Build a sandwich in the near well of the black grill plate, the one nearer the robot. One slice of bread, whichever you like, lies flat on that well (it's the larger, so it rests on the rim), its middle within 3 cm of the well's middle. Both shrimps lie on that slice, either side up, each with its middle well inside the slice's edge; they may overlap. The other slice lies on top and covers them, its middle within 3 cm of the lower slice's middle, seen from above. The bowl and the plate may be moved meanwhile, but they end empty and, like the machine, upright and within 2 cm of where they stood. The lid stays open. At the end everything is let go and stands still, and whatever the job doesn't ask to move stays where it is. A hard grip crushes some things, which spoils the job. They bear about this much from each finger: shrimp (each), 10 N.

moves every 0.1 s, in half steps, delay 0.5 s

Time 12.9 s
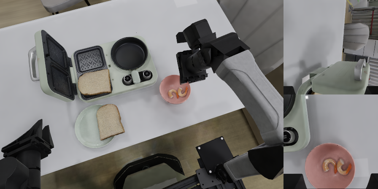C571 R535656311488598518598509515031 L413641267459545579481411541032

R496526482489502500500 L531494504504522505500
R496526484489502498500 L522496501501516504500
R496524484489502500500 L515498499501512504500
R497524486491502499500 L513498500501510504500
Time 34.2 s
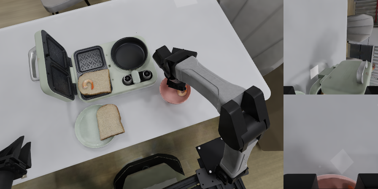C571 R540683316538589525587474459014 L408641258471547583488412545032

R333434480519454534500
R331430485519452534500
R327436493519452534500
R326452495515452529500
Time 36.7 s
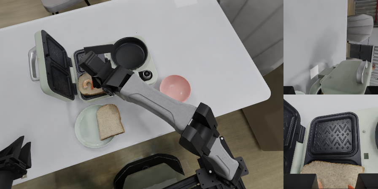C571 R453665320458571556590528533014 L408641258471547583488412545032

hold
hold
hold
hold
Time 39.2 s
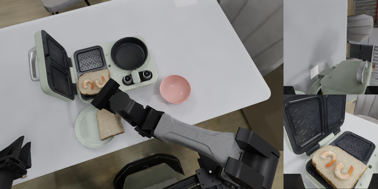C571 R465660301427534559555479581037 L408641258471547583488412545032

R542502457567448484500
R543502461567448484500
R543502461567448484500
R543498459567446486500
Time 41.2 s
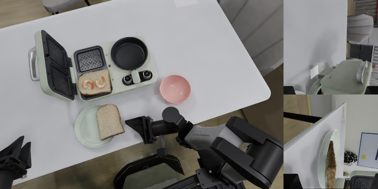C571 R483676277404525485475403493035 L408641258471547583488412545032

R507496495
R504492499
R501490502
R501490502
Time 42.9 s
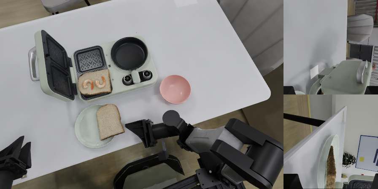C571 R482675272405525484476403489035 L408641258471547583488412545032

R472516510495506498500
R480512514495506498500
R488510513495506498500
R488510513497506499500
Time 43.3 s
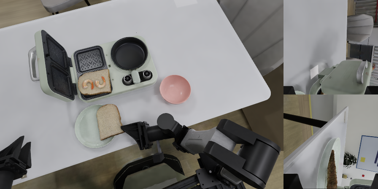C571 R477677272405526485475404489035 L408641258471547583488412545032

R487512511497506497475
R489512510497504497475
R492510507497504497488
R496504506
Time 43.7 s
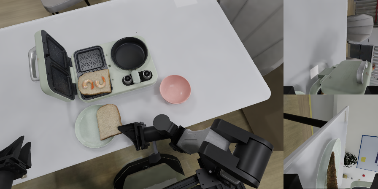C571 R475677272405526485475404489035 L408641258471547583488412545032

R497504503
R498504501
hold
R502482499500500500490
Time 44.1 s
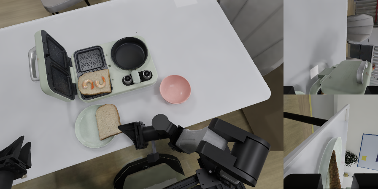C571 R474678273405527487475404490010 L408641258471547583488412545032

R504460501500500500490
R504422501501500502492
R501390502503500508493
R496378506507500512493
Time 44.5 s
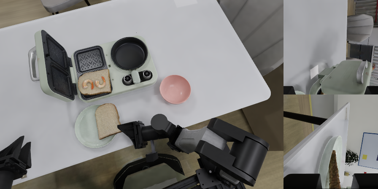C571 R474678274405527487474404491010 L408641258471547583488412545032

R494382507510498516493
R497418503509498512493
R498450501506498511493
R500468500505498509493
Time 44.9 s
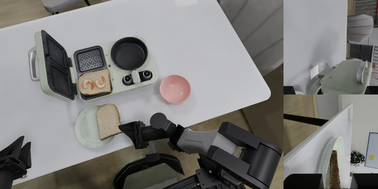C571 R475675273407533486468406496007 L408641258471547583488412545032

R500472500505498507493
R500472500505498507493
R500472500505498507493
R500472500505498507493
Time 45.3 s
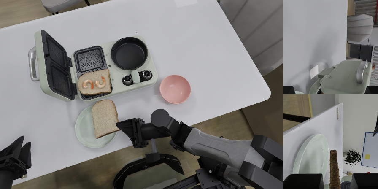C571 R474664273405530487471405494007 L408641258471547583488412545032

R499478498504498505493
R499488498
R500496500
hold
hold
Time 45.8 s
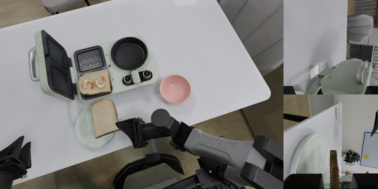C571 R474662273405528487472404493007 L408641258471547583488412545032

hold
hold
hold
R492496520501502502493
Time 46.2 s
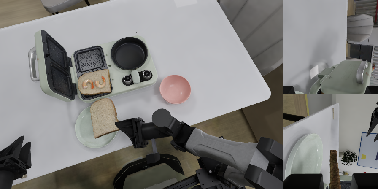C571 R474660273405527487474404492007 L408641258471547583488412545032

R486492537501504502493
R476492564498508501493
R470506581495512498493
R465514596492514496493
R460512606492516495493
R461510608490516495493
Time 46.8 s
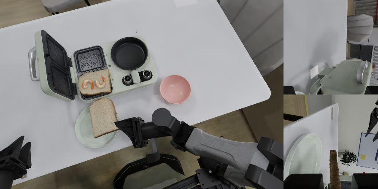C571 R473657276404525488476403491007 L408641258471547583488412545032

R461508604490516497493
R468528576490512497493
R474550550490510495493
R479572525489506493493
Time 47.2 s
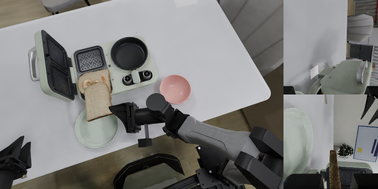C571 R467654291403524495476403493007 L408641258471547583488412545032

R481578513489506493493
R488562507490506495493
R491546505492506495493
R495534504492504496493
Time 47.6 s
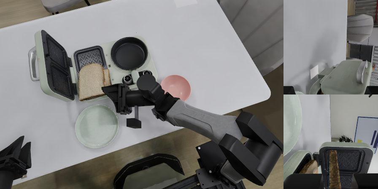C571 R461651305403523500478403494007 L408641258471547583488412545032

R496532501494504496493
R496532501494504496493
R496534501494504496493
R496532501494502496493
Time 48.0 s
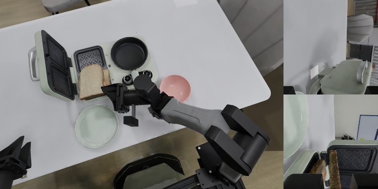C571 R459657307403523501477403496007 L408641258471547583488412545032

R497522497495502498493
R499510496
R499508498
R501508497
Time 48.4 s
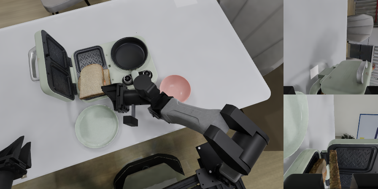C571 R459659307403524502476403497007 L408641258471547583488412545032

R501506497
R501506497
R501506497
R501506497
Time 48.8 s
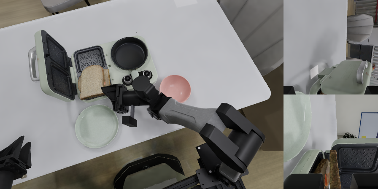C571 R458660307403524502476403499007 L408641258471547583488412545032

R501506497
R501504497
R502504499
R502504499
R502504499
R501504497
R502504499
R502504499
R502504499
R502504499
R502504499499500498521
R501504497499498498521
R520510497499498498518
R540516498
R556510497
R568490505
R573436507508500505500
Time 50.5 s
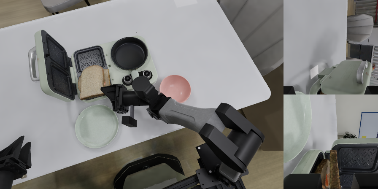C571 R458661307403525502475403499030 L408641258471547583488412545032

R572386504512498510500
R574338492517496513500
R581326483518494515500
R590360472517494513500
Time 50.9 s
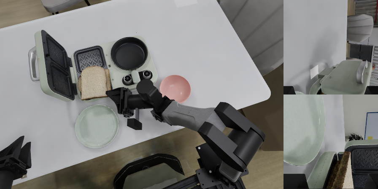C571 R466671305405530501470405505027 L408641258471547583488412545032

R594400466517494511500
R578452467511494507500
R561478474511494507500
R534482483510494505500
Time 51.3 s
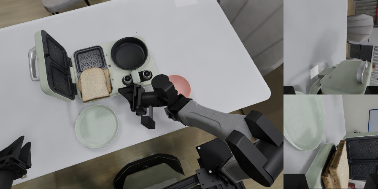C571 R479656305405531502470405507027 L408641258471547583488412545032

R517478489510496505500
R507468495511496507500
R508468497511498507500
R508468497511498507500
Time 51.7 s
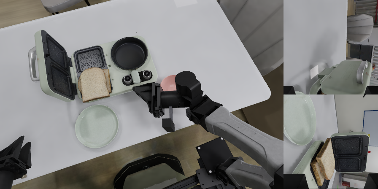C571 R493648301404528502472404504027 L408641258471547583488412545032

R508468499511498507500
R504472501510498505500
R502482499506500504500
R500492500
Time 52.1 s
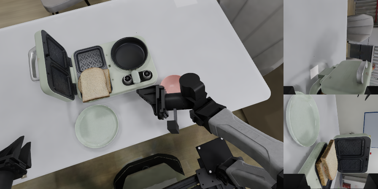C571 R494649300404528500472404505027 L408641258471547583488412545032

hold
hold
R502504499
hold
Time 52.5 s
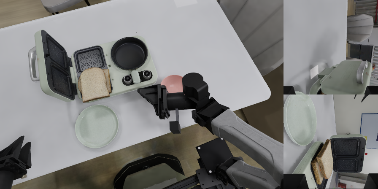C571 R495646299403526501474403500027 L408641258471547583488412545032

hold
hold
hold
hold
hold
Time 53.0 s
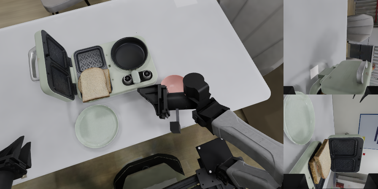C571 R495645299403525501475403499027 L408641258471547583488412545032

hold
hold
hold
hold
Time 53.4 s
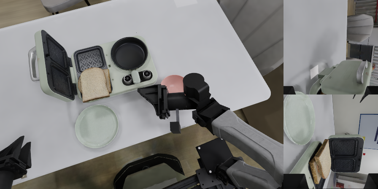C571 R495645299403525501475403499027 L408641258471547583488412545032

hold
hold
hold
hold
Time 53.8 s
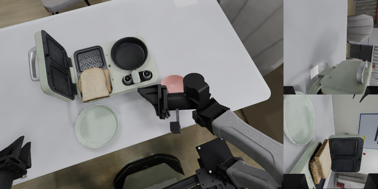C571 R495645299403525501475403500027 L408641258471547583488412545032

done
